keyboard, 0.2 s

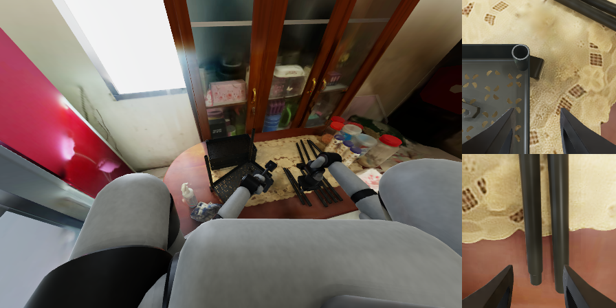R 385 625 343, 0 100 0, 99 0 12, 37. L 188 597 380, 54 71 44, 65 -2 -76, 33. Base. Camera 691, 0 72 70, 100 0 0

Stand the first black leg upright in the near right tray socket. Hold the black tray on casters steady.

R> a2 L> f1
